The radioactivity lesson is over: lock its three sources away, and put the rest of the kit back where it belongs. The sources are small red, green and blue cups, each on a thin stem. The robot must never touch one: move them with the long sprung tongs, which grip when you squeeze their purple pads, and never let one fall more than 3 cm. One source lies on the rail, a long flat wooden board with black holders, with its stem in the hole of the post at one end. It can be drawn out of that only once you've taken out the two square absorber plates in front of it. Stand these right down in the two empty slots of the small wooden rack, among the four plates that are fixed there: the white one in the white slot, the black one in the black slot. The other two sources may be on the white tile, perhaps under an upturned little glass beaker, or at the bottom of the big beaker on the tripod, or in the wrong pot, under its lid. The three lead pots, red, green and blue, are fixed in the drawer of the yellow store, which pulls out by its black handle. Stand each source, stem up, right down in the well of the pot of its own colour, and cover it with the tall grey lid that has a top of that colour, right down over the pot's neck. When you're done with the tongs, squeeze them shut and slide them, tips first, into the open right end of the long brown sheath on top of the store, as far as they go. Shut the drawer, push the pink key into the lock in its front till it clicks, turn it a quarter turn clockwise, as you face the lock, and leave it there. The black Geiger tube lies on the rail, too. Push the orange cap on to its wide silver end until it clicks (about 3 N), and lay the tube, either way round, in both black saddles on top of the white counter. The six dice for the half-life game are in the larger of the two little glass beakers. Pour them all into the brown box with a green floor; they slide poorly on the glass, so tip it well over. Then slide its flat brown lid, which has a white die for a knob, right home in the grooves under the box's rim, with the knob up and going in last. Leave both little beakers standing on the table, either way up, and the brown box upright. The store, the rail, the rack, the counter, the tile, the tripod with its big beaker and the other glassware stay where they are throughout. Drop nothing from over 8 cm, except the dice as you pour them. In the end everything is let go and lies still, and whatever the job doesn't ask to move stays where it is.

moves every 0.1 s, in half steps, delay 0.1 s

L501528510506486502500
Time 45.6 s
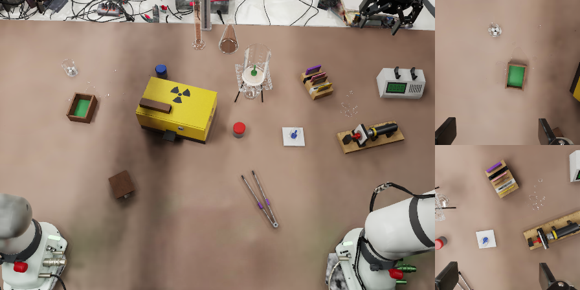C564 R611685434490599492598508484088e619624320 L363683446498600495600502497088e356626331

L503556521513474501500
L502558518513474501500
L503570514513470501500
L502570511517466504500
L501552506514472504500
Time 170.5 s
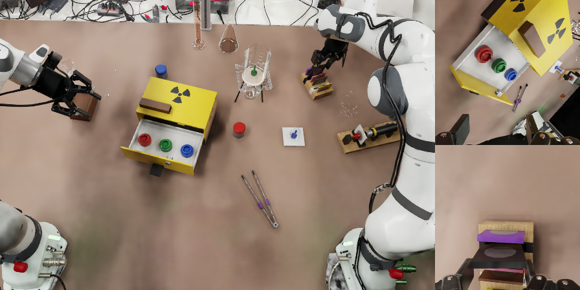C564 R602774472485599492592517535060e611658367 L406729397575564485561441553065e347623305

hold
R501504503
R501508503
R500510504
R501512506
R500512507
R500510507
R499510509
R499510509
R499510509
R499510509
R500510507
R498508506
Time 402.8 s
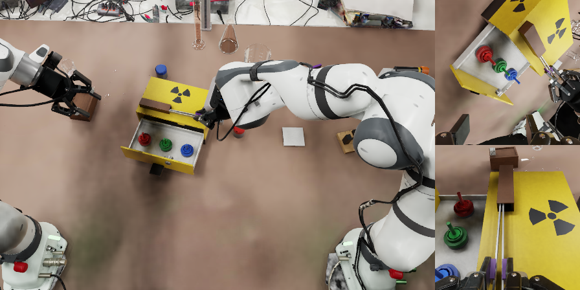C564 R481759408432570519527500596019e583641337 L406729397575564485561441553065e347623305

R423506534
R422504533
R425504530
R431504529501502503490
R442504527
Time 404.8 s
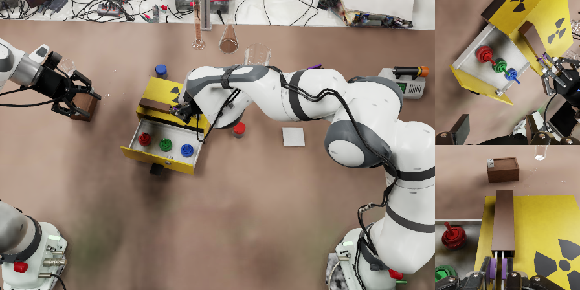C564 R462760414431570519527500596019e573651341 L406729397575564485561441553065e347623305

R485496512
R485496512
R492498505501502503532
R500500500501502503532
R500500500501502503532
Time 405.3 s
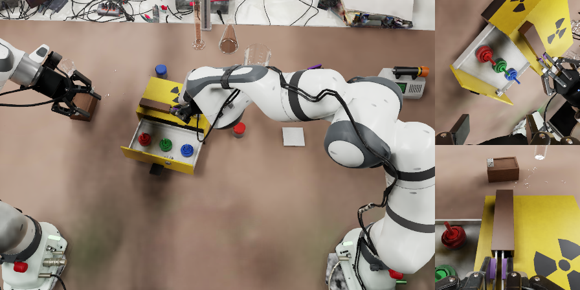C564 R462760414431570519527500596025e573651341 L406729397575564485561441553065e347623305

R500500496501500503521
R514476493501500503509
R525448490
R538420489
R539426487
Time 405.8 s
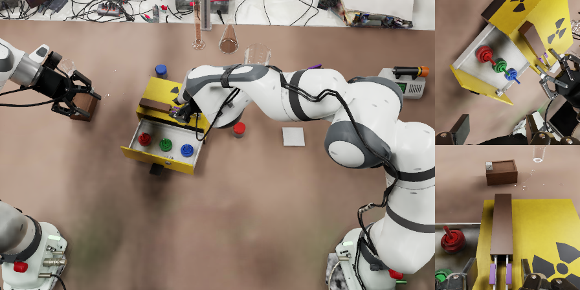C564 R461758414431569520528500596051e573650341 L406729397575564485561441553065e347623305

R572444480498502496500
R598468473495502492500
R620484473495504490500
R630494472495504490500
R634498470495506490500
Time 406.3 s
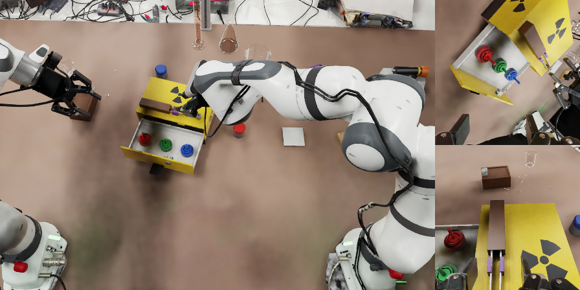C564 R470749415432570523531499595051e579643336 L406729397575564485561441553065e347623305

R632500469494506491500
R603498469494504494500
R603498469493504496500
R604498468493506496500
R616500468492506495500
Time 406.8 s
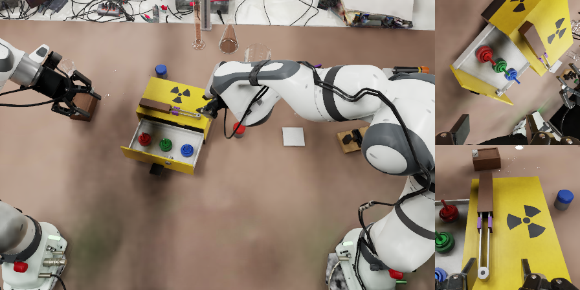C564 R487751414438574525535498594051e586637332 L406729397575564485561441553065e347623305

R596498469492504497500
R599496469492504497500 L510512521502506508500
R602496468493506496500 L520524542505512515500
R613498466492506495500 L530536565507518522500
R593498467493504496500 L526538560506516520500
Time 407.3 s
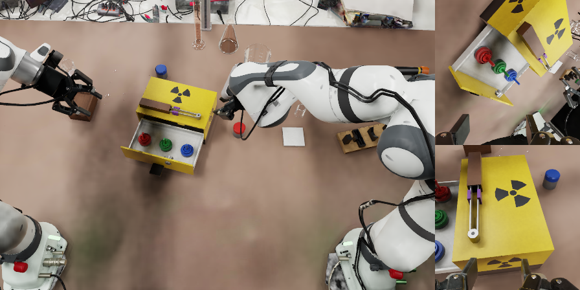C564 R502752413442577526539498592051e591632328 L407729398574566485563441551065e347623306

R598498466493504496505 L529548569506518523500
R601498465493504496505 L529554573507520526500
R613500466493504496505 L530556582508522529500
R593498467493502496500 L526546567506518523500
R596496467493502496500 L528546571506518523500
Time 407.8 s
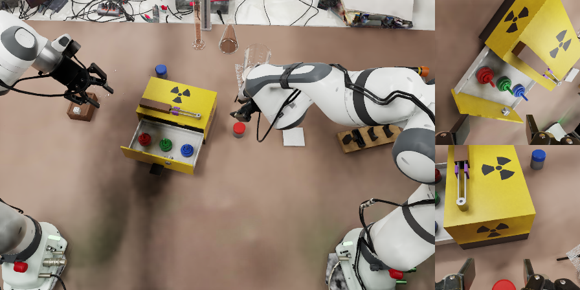C564 R517754412447580527544498590057e597629325 L412734408564575482574447541065e354623318

R599498464493504496500 L527548572508520524500
R609500464493504496500 L532550580510520525500
R591498463494502498500 L527542565507516522500
R593498463492504497500 L529544569507516522500
R598498463492504497500 L530548572509518523500
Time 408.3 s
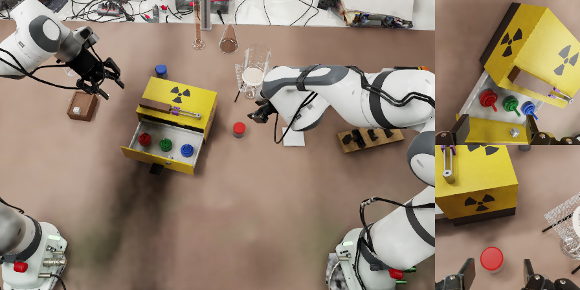C564 R532755412452583528547498588057e602627321 L417740419552583480584454530065e361626329

R608500463493506496500 L533550581511520524500
R588498464494504498500 L530542567509516520500
R590498461492504497500 L533546571509516520500
R593498460492504497500 L533548574510518521500
R604500460493504496500 L535550582514520523500
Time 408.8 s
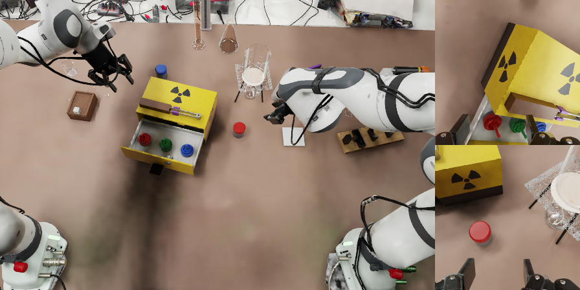C564 R546756411456586528551498586057e607625317 L421746429541589480591462519065e368631339

R586498463494502498500 L530542567511514519500
R587498461494504498500 L534544569511516519500
R590498461492504497500 L531546573513516520500
R603500459492506497500 L535550582515520521500
R583498461494504498500 L530542567511514517500
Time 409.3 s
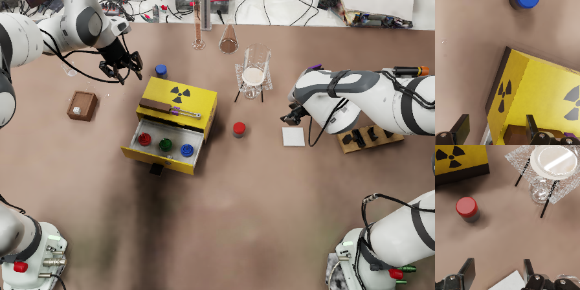C564 R561757410461588527554498584057e611624313 L426752440529594484596471507065e374636347

R585498460494504498505 L534546569512516518500
R587498458492504497505 L535548575514516519500
R598502456492506497500 L538550582517520521500
R579500459493506500500 L533542567514514516500
R582500458493506500500 L536546569515516514500
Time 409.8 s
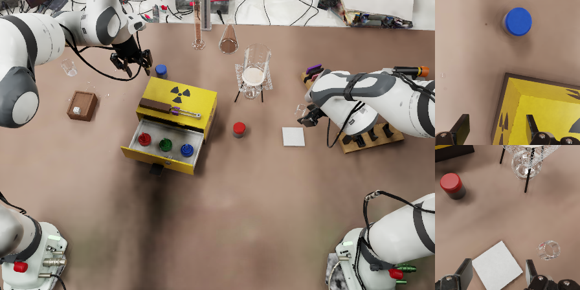C564 R577759409466590526558498581062e615623310 L430758451519598490598481495065e381644354

R582500458493504500500 L535548575516516515500
R594500458492506497500 L537550583519520519500
R574500460494504498500 L530542567515516514500
R577500459494506498500 L534546569516516515500
R578500457494506498500 L533548574518518516500
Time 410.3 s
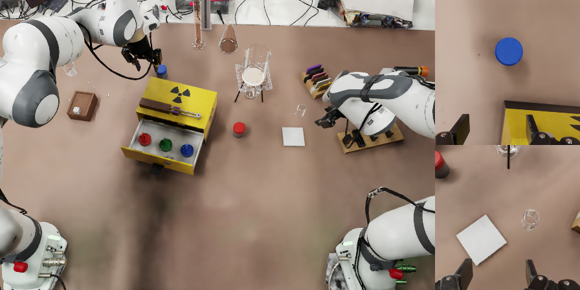C564 R592760408470592525562498579062e618622308 L436764461511599498598489484065e387652359

R590502456492506497500 L534550584520520520500
R570500458493504500500 L529542569516516515500
R573500457493506500500 L522534550510510511500
R575500458493506500500 L510524533506506509500
R585502457491506499500 L502514523505504508500
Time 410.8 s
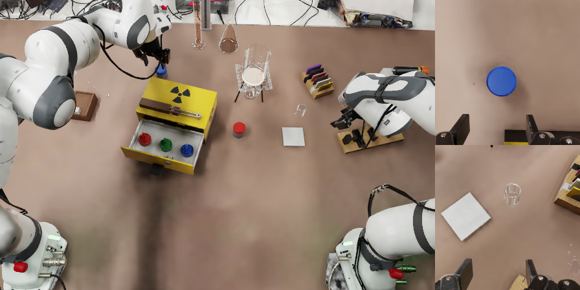C564 R607761407475594524565498576062e620622306 L441769470504600505597497476065e392660364

R567502460493504500500 L499510516503502507500
R569502459493506500500 L500508512
R571502460494506498500 L500510507
R583504461494506498500 L501512503
R563502462493504500500 L500508500
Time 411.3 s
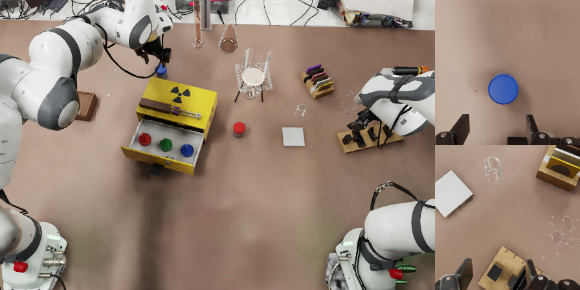C564 R622762405479595522568498573062e622622306 L441770472502600507597500474065e393663365

R564504463493504500500
R569504466493504500500
R580506468491506499500 L498496499
R563506472493504500500 L498496499
R567508474491506499500
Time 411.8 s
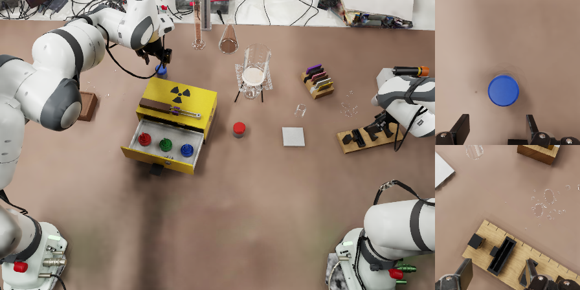C564 R637762403483596521571498570062e623622306 L441771473501600507597501474065e394664365

R571514475491504499500
R584518473488506500500
R566518476488504500500
R570518476488504500500
R574518479488504500500
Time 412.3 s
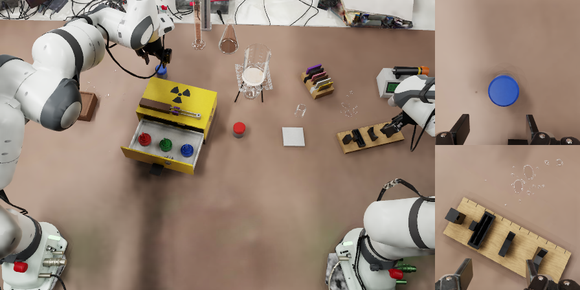C564 R651763401486597519575498566062e625623307 L441771473501600507597501474065e394664365

R585520476488506500500
R565518478490504501500
R567518477490504501500
R570518476488502500500
R583518475488504500500
